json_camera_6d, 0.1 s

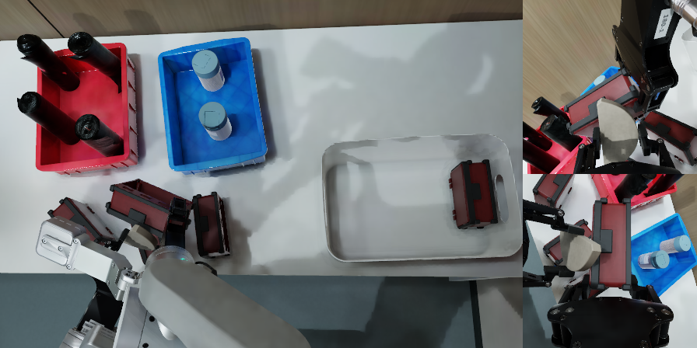R -127 73 664, -16 -27 95, 28 -94 -21, 46. L -182 109 685, 38 -84 38, 83 49 25, 46. Camera 861, -9 -25 -96
{"right": {"position": [-0.127, 0.073, 0.664], "rotation": [-0.945, -0.233, -0.229, 0.282, -0.935, -0.214], "gripper": 0.046}, "left": {"position": [-0.182, 0.109, 0.685], "rotation": [0.396, -0.224, -0.890, 0.835, 0.491, 0.248], "gripper": 0.046}}

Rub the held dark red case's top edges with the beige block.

{"right": {"position": [-0.127, 0.073, 0.664], "rotation": [-0.945, -0.233, -0.230, 0.283, -0.935, -0.213], "gripper": 0.000}, "left": {"position": [-0.212, 0.097, 0.693], "rotation": [0.404, -0.244, -0.881, 0.838, 0.486, 0.249], "gripper": 0.041}}
